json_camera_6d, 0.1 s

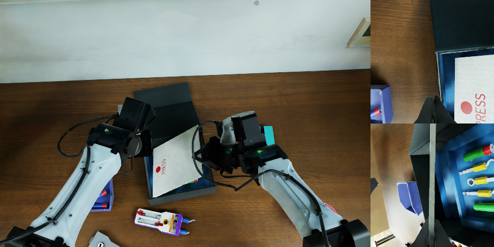R 32 89 835, -73 10 68, 64 46 62, 3. L -140 61 842, -4 10 99, 99 -9 5, 0. Camera 941, -1 -47 -88
{"right": {"position": [0.032, 0.089, 0.835], "rotation": [0.251, -0.880, 0.404, 0.637, 0.464, 0.615], "gripper": 0.003}, "left": {"position": [-0.140, 0.061, 0.842], "rotation": [-0.098, -0.991, 0.095, 0.994, -0.094, 0.048], "gripper": 0.000}}

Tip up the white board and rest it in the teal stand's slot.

{"right": {"position": [0.034, 0.051, 0.802], "rotation": [0.339, -0.866, 0.366, 0.680, 0.495, 0.541], "gripper": 0.000}, "left": {"position": [-0.139, 0.071, 0.849], "rotation": [-0.094, -0.987, 0.131, 0.995, -0.089, 0.041], "gripper": 0.000}}
